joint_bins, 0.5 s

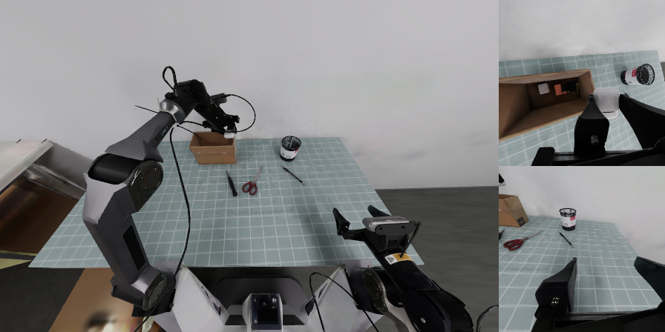R joints -2 1 1 8 25 -12, 175 -287 125, 93 1 -37, 5 -100 8, 100. L joints -14 117 -117 -14 66 -5, 489 116 190, 36 -32 -88, -18 -94 28, 43. Camera 19 30 564, 61 1 -79, 0 -100 -2

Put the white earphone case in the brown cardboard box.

128 128 128 128 128 128 255 134 132 125 125 129 132 0
